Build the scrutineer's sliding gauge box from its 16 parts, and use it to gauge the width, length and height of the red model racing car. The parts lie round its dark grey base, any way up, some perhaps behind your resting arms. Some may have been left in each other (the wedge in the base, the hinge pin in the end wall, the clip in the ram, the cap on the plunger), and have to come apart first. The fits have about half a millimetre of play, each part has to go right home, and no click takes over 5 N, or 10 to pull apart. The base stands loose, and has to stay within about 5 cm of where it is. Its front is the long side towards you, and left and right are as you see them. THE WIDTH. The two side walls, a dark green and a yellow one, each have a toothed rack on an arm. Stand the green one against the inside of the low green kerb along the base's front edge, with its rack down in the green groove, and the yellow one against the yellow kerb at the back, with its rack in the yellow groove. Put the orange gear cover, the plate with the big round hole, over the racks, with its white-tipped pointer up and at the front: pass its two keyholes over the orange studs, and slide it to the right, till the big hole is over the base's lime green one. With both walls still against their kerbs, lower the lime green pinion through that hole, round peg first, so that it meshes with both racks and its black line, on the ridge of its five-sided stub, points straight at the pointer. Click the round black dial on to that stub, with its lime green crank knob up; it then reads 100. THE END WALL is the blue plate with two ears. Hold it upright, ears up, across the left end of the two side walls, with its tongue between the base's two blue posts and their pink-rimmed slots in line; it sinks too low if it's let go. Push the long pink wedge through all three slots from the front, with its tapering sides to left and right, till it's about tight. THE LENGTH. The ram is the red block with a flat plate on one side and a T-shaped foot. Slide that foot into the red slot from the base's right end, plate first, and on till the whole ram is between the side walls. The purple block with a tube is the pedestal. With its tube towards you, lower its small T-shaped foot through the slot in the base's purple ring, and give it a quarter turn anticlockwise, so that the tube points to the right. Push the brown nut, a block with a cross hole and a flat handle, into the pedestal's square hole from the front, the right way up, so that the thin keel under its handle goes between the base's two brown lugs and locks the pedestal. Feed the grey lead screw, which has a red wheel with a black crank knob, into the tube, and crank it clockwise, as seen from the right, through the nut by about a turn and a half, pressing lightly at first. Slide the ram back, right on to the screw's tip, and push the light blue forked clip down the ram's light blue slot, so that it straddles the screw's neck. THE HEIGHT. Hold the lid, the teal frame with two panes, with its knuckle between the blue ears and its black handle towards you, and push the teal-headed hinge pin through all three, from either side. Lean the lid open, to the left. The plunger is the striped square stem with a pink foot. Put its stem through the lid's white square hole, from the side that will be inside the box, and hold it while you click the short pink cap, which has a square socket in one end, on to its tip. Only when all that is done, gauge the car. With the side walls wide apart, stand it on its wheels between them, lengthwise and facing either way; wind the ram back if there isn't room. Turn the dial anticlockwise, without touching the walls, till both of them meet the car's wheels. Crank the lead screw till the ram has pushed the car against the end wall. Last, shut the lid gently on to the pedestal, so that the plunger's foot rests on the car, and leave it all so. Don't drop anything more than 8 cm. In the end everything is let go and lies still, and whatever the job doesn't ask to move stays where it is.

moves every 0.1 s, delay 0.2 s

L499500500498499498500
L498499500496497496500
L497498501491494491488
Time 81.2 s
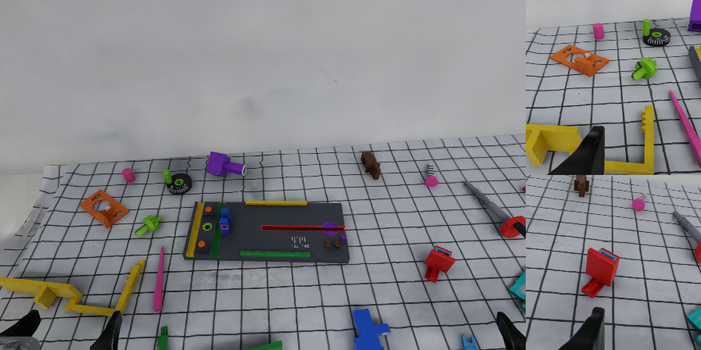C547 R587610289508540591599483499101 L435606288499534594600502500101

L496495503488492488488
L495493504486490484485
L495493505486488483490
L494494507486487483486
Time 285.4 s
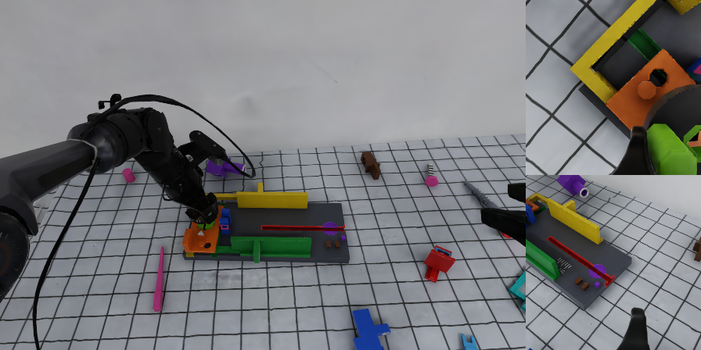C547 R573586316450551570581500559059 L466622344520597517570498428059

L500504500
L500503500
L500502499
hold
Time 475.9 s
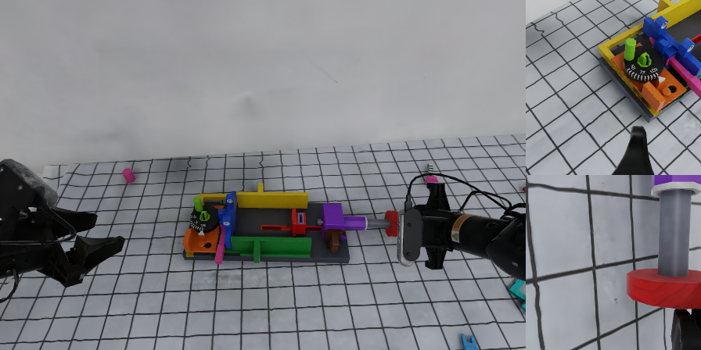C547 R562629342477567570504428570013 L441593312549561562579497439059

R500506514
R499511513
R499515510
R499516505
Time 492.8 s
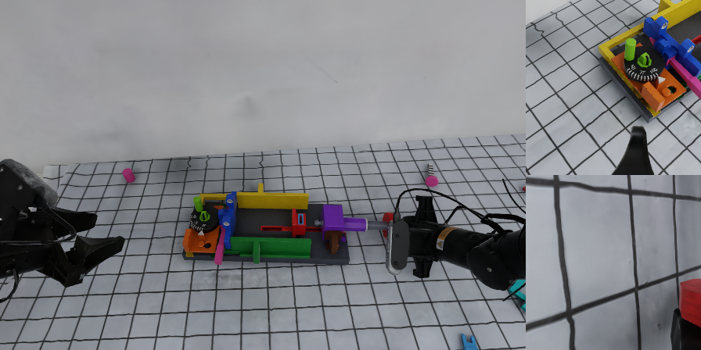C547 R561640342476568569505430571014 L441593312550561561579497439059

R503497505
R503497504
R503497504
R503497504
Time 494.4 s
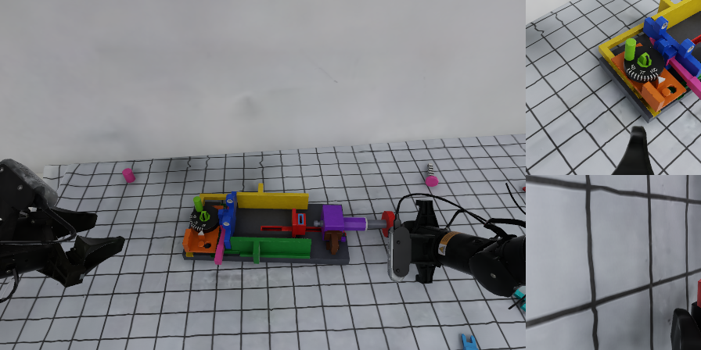C547 R560638339476568569502429570013 L441593312550561561579497439059

R499484495
R499483498500503502490
R499486501500503502490
R499488503500502502490
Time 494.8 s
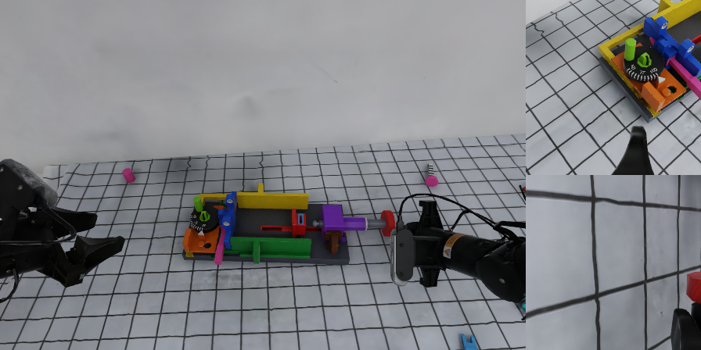C547 R560634337477569569501429571013 L441593312550561561579497439059

R500492503500502502490
R500494503501502503490
R500495503501502503490
R500495503501502503490
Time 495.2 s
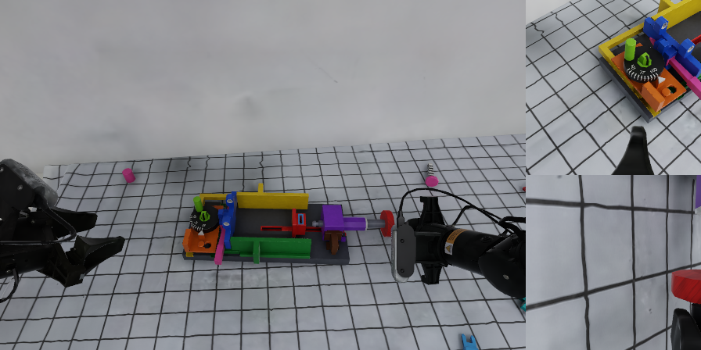C547 R559633337477569569501430571013 L441593312550561561579497439059

R500495503501502502490
R500496503501502502490
R500496502501502502490
R500497502
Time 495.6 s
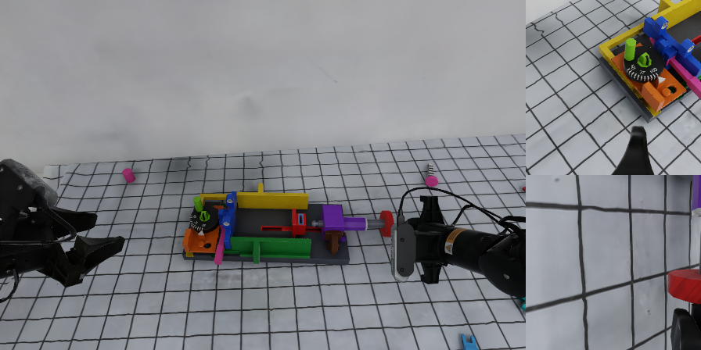C547 R559632337477569569502430571013 L441593312550561561579497439059

R500498502
hold
hold
hold
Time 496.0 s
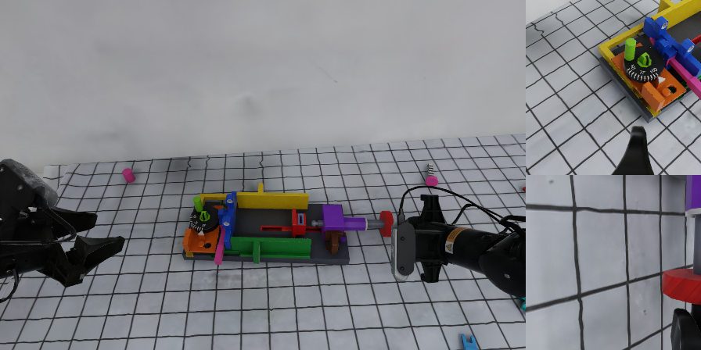C547 R559632337477569569502430571013 L441593312550561561579497439059

R500498502
R500496503
R500494508
R500492512
R500493516
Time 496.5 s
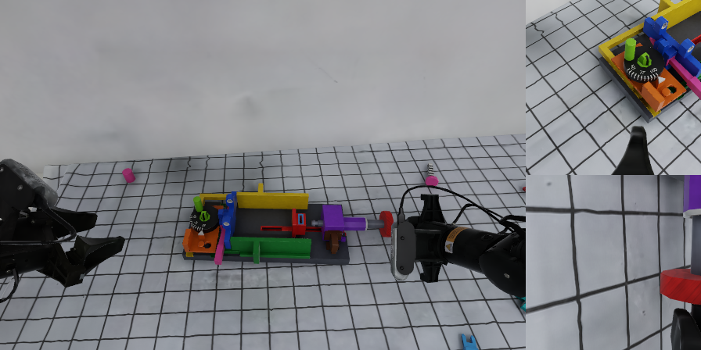C547 R559631338477569569503430571013 L441593312550561561579497439059

R500494521
R499497522
R500505515
R500506509
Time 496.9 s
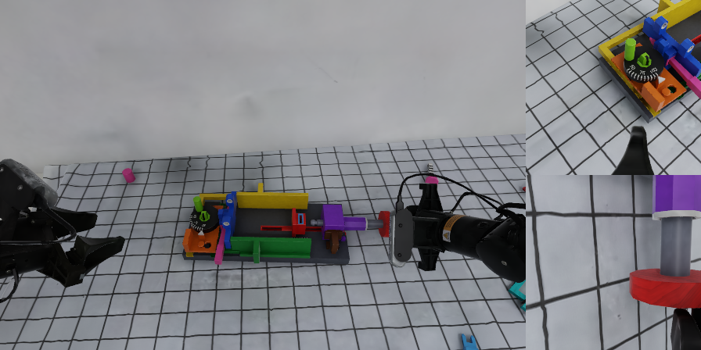C547 R559629343477568570504429570013 L441593312550561561579497439059

R500507507
R500508505
R500509505
R500508504
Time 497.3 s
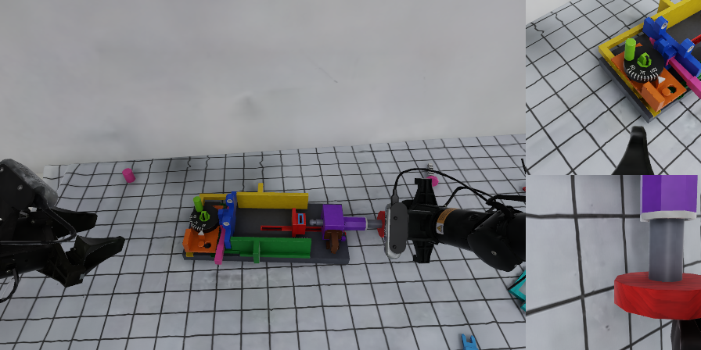C547 R558631346477568570505429571013 L441593312550561561579497439059

R500508503
R499508502
R499506501
R500505500
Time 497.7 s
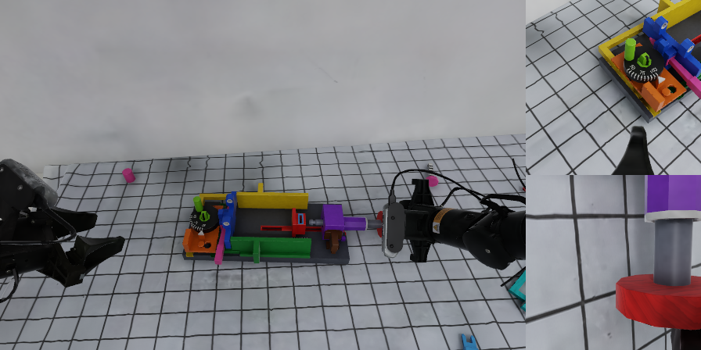C547 R558633347477568570505429571013 L441593312550561561579497439059

R500503499
R500503499
R500503499
R500503499
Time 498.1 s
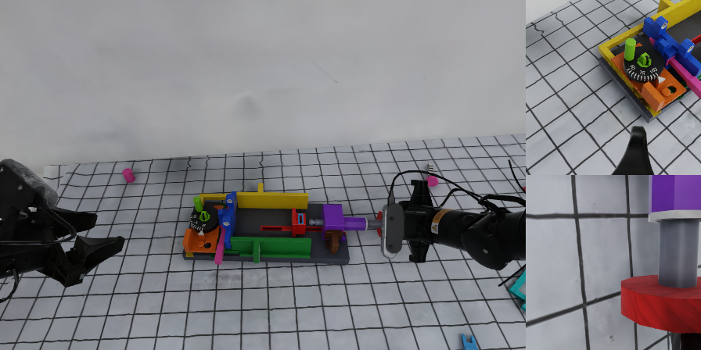C547 R558633347477568570505429571013 L441593312550561561579497439059

R500502499
R500502499
R500502499
R500502499
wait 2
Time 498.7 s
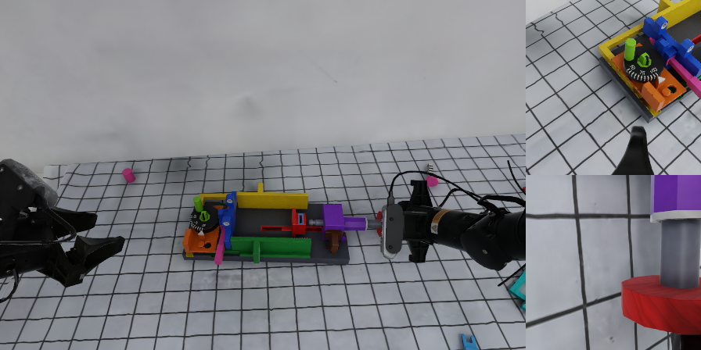C547 R558634347477568570504429570013 L441593312550561561579497439059

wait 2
R500503499
R499505499
R499509497
R498513496
R498514492
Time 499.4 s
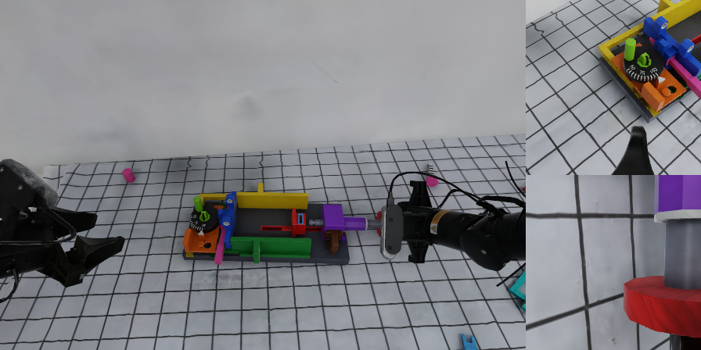C547 R558635347477568570504429570013 L441593312550561561579497439059

R498514488
R498510485
R497507484
R497505485
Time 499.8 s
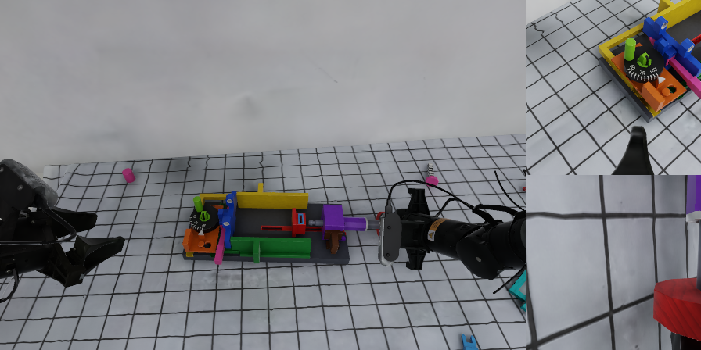C547 R558638346478567571506429570013 L441593312550561561579497439059

R496505484
R496504482498498499490
R495502480498497499490
R495502481498497499490
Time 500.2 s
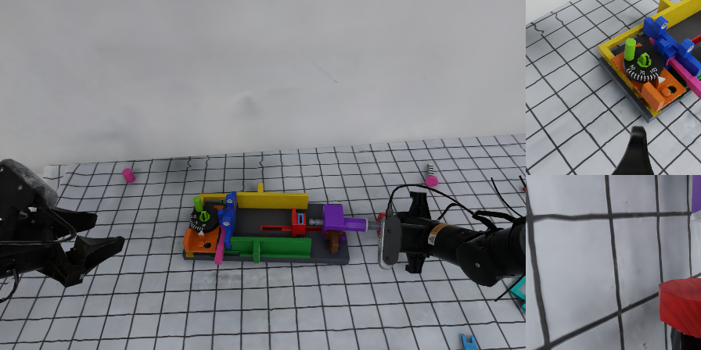C547 R558638344478566572508427568013 L441593312550561561579497439059

R495501482498497498490
R494499484498497498490
R494499486498497499490
R497497493
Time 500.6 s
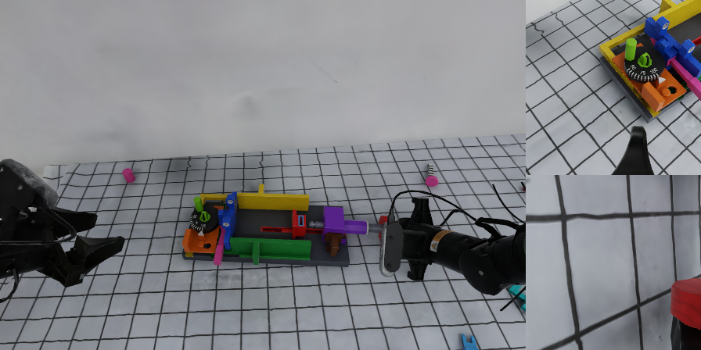C547 R557639340478568570505429570014 L441593312550561561579497439059

R499497497
R499497497
R499497497
R499497498
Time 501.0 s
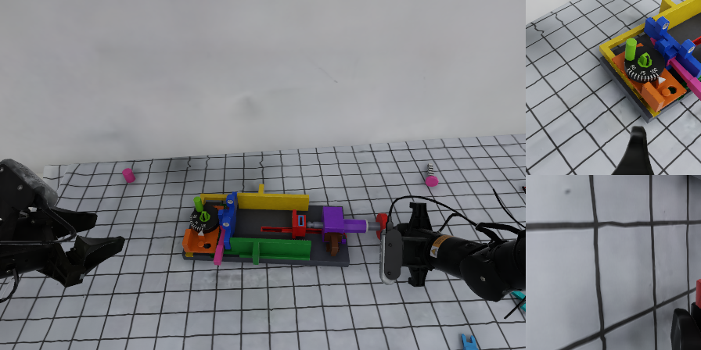C547 R557639339477568570504429570014 L441593312550561561579497439059

R499498499
R499498500
R499498500
hold
